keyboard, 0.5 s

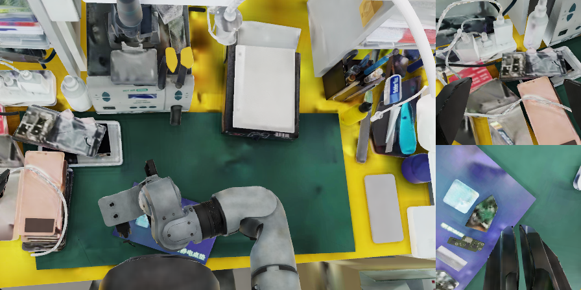R -18 794 53, -17 98 11, -31 -16 94, 4. L -270 662 84, 28 56 78, 94 1 -34, 82. Camera 846, 15 97 18, 99 -15 0

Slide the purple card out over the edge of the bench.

R> a38 f17 w7 k5 e9
